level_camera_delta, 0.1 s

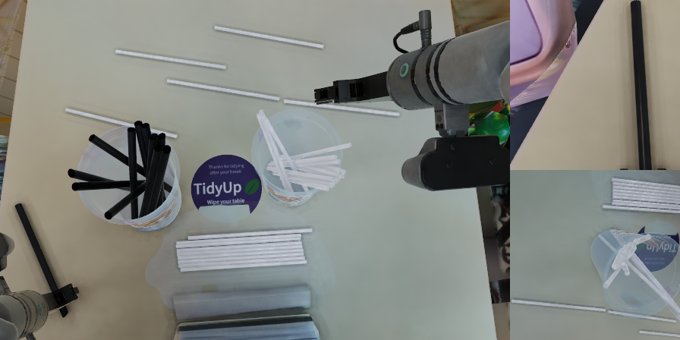R 115 591 274, -29 90 31, -95 -25 -16, 60. L -307 835 37, -7 99 14, 88 0 48, 30. Camera 849, 0 96 29, 100 0 0

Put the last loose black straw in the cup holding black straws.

R500500500500500500501 L500504500500500500501
